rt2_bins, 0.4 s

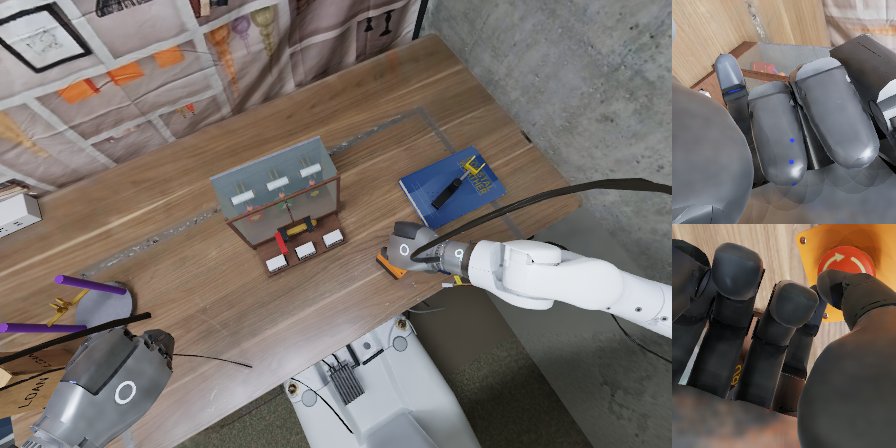R 429 -204 105, 23 -35 -91, -83 -55 0, 0, tips -38 -156 231, -40 -161 231, -11 -127 172, 11 -127 167, 23 -134 139. L 461 268 313, 64 38 -67, 51 -86 -1, 30, tips -72 145 220, -72 184 221, -32 148 128, -13 151 125, 2 166 111. Camera 351 12 776, 29 -16 -94, -47 -88 0

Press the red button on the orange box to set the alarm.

0 128 128 128 128 128 128 255 128 128 128 128 128 128 128 128 128 128 128 128 128 128 128 124 139 137 128 128 135 168 128 128 128 128 128 128 128 128 128 128 128 128 128 128 128
